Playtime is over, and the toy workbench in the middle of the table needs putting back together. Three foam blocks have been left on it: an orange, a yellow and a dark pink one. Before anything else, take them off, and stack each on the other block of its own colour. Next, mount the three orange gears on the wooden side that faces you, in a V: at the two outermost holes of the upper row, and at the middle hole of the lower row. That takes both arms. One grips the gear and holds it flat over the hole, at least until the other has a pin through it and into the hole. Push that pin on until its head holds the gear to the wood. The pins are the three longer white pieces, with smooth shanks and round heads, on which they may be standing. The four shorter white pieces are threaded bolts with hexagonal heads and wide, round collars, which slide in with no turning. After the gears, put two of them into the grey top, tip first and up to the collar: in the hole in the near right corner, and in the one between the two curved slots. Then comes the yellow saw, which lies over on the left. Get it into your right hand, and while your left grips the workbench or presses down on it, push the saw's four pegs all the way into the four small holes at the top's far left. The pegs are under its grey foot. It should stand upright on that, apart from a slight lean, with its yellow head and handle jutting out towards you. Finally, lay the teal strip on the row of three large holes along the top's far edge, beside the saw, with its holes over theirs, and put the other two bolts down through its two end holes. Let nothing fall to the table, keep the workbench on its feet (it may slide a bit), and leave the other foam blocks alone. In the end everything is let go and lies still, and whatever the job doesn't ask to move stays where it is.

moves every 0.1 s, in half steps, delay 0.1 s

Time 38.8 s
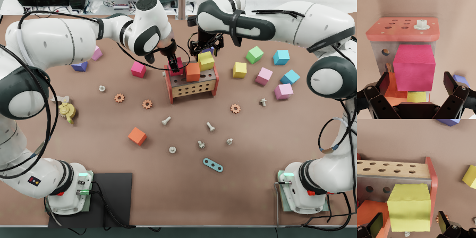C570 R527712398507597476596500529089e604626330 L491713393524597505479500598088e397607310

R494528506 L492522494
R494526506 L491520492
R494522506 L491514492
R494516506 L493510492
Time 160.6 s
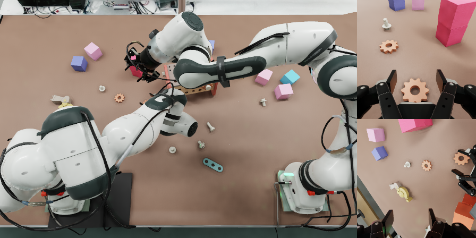C570 R447687363436576499567556451061e601625327 L451748366436547561569500572068e437625272

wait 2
L503518497
L502532493
L503542491
L502540493
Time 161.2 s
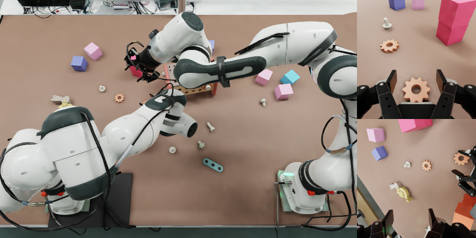C570 R447687363436576499567556451061e601625327 L450750365436547561569501572068e437626272

L501544497
L503542501
L504542505
L504542505
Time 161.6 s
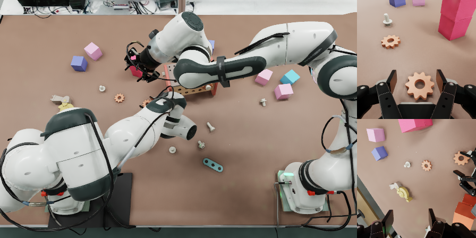C570 R447687363436576499567556451061e601625327 L450753364436547561570502571068e438627271

L506538506
L509534508
L509530510506498498500e521536493
L509528510505498496500e521536493
